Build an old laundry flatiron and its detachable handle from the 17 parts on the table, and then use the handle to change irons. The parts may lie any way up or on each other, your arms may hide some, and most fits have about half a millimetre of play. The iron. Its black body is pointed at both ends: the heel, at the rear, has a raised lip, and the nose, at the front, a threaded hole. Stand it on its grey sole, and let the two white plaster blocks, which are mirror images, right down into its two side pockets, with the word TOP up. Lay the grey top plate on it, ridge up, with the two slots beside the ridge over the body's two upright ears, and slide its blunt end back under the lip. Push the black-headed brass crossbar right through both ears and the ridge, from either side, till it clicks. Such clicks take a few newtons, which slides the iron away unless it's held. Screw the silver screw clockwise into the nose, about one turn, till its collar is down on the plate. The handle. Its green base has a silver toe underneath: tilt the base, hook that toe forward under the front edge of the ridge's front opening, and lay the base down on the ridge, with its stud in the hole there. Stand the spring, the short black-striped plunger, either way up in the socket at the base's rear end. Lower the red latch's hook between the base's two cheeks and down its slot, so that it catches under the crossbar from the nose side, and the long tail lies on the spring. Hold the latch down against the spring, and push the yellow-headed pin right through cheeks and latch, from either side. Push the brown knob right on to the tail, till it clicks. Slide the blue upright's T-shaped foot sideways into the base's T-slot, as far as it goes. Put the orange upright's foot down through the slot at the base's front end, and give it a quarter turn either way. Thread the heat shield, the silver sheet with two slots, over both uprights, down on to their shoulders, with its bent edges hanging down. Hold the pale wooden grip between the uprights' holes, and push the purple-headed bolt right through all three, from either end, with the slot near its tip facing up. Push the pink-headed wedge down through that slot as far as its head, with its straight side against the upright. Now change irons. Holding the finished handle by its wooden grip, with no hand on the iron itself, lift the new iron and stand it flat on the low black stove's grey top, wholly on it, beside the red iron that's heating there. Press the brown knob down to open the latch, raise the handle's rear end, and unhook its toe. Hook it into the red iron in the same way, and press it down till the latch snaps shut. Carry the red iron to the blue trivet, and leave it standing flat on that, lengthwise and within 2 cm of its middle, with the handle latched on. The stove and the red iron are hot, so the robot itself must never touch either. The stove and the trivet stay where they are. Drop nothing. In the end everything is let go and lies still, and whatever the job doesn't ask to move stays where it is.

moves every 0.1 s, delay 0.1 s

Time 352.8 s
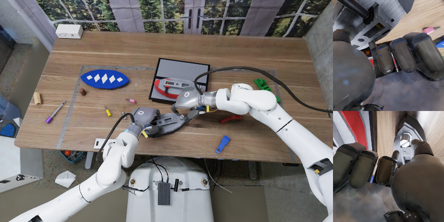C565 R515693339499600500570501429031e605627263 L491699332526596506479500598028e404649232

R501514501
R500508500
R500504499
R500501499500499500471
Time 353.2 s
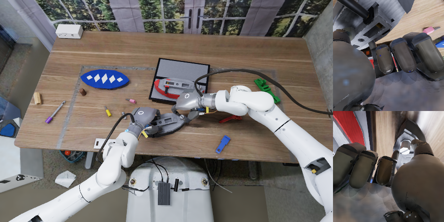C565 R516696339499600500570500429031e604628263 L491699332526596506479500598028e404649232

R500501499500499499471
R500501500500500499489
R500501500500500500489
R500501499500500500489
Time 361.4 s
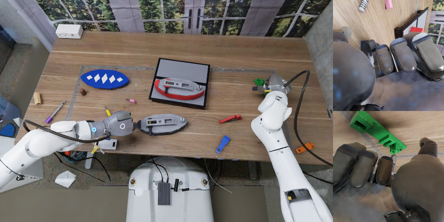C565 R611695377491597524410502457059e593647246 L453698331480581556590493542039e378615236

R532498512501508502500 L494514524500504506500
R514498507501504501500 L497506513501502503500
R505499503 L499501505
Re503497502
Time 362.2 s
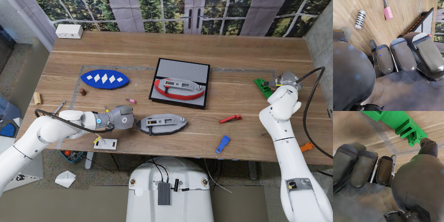C565 R622694381491596527406501466060e592645252 L451703339477578558593500538039e382622243

hold
hold
hold
hold
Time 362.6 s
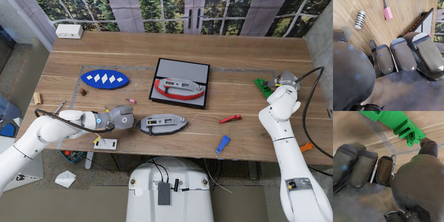C565 R622695381491596527406500466060e592645252 L451703339477578558593500538039e383622243

hold
R501507499500500500496
R502515498
R502523496
R503526494
R502522495
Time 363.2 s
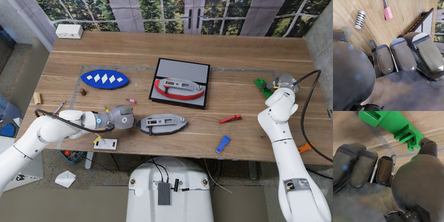C565 R622700381491596528406501465059e591646252 L451703339477578558593500538039e383622243

R501518497
R500514499499501501489
R500513500499501501489
R500507501
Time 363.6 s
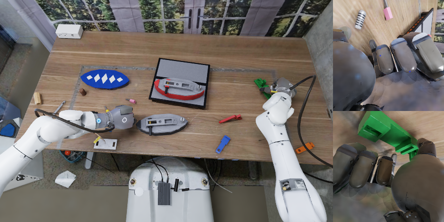C565 R623706380491596527406500466049e589647252 L451703339477578558593500538039e383622243

R499503501
R499501501500500500460
R499501500500500500460
R499502499500500500470
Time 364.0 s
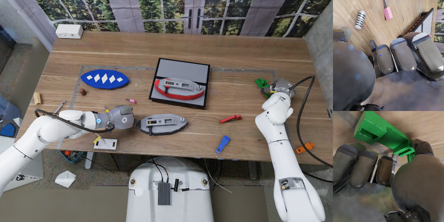C565 R623707380491596527406500466034e589647253 L451703339477578558593500538039e382622243

R499501500500500500470
R499501499500500500470
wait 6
R500491500 L494498500
R500481500 L489496500
R490471494501497502490 L480494501
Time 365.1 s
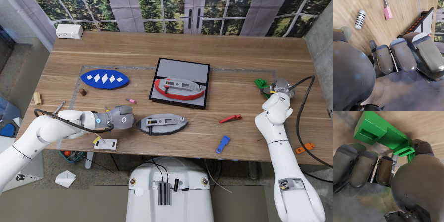C565 R622706380490596526406499467034e589647251 L450702339477578558593499537039e382621243

R478467488501494504490 L477493500
R464473478501491506490 L478494500
R454478472501489508490 L483495500
R449483468501488509490 L491498500
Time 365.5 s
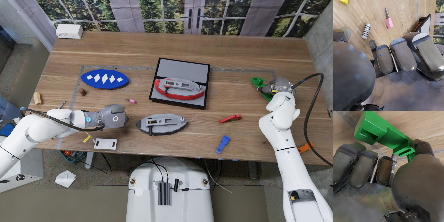C565 R610696373480595525410492458034e594647243 L443700339477578558593500537039e379617242

R449483469501488508490 L496499500e502505498
R448483472502487507490 Le503508497
R445484474503486506490
R445486475503486506490
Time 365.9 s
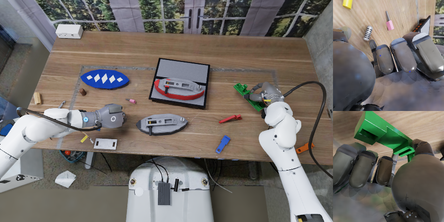C565 R588690362465591522420483442034e596648229 L441699339477578558593500537039e379617241

R443488476504486506490e503498476
R442489478504485505490e503498478
R442490479504485504490
R440490480505485504490
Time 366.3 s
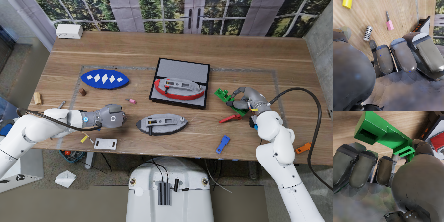C565 R565685353453587518435480427034e597648220 L441699339477578558593500537039e380618240

R439491480505485504490 Le503507499
R438492480505484504490 Le503508499
R437492481505484504490
R437493482506483504490
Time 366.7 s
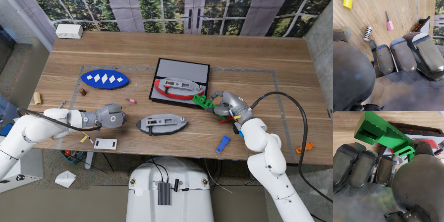C565 R541682345445583513454483413034e595648216 L441699339477578558593500538039e380619240

R437494483506483503490
R438496484505483501490e502500513
R437496486506482500490e502500520
R436497489508480499490
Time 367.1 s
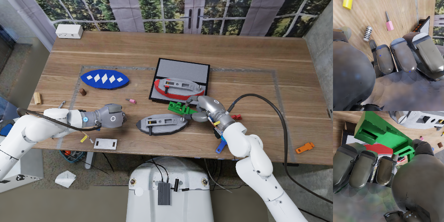C565 R516680338440580505476488404034e594649218 L441699339477578558593500538039e380619240

R436500491508480497490
R446503494507483497490
R452504495506485498490
R473512498504492498490 Le503506500
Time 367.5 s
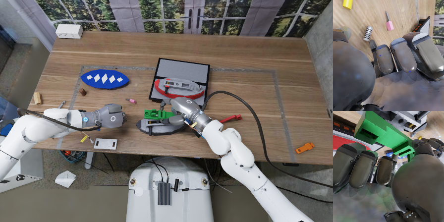C565 R493681334442582498501498400034e592651227 L441699339477578558593500538039e380619240

R489517501502497499490 Le503506500
R499513501
R500504501
R500497502
